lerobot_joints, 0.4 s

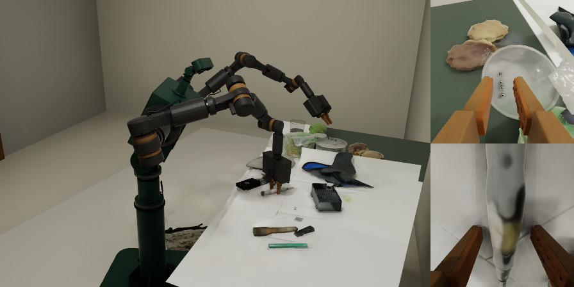R joints 43 102 126 67 137 -48 17, 572 -106 16, 0 1 -100, -59 80 1, 38. L joints -67 70 105 -62 -54 -55 -85, 861 429 157, 55 -47 -69, -65 -76 0, 16. Base. Head -14 62. Camera 479 -1760 820, -9 93 -34, 100 10 0
{"right_j1.pos": 43.3, "right_j2.pos": 102.3, "right_j3.pos": 125.8, "right_j4.pos": 67.4, "right_j5.pos": 136.8, "right_j6.pos": -48.4, "right_j7.pos": 17.2, "right_grip.pos": 53, "left_j1.pos": -66.7, "left_j2.pos": 70.0, "left_j3.pos": 105.1, "left_j4.pos": -62.4, "left_j5.pos": -53.6, "left_j6.pos": -54.5, "left_j7.pos": -84.8, "left_grip.pos": 23, "forward.pos": 0.0, "left.pos": 0.0, "turn_left.pos": 0.0, "pan.pos": -14.1, "tilt.pos": 61.9}

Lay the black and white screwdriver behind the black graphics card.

{"right_j1.pos": 49.0, "right_j2.pos": 100.6, "right_j3.pos": 129.8, "right_j4.pos": 67.2, "right_j5.pos": 138.2, "right_j6.pos": -55.4, "right_j7.pos": 15.9, "right_grip.pos": 52, "left_j1.pos": -66.7, "left_j2.pos": 70.0, "left_j3.pos": 105.1, "left_j4.pos": -62.4, "left_j5.pos": -53.6, "left_j6.pos": -54.5, "left_j7.pos": -84.8, "left_grip.pos": 22, "forward.pos": 0.0, "left.pos": 0.0, "turn_left.pos": 0.0, "pan.pos": -14.0, "tilt.pos": 62.0}
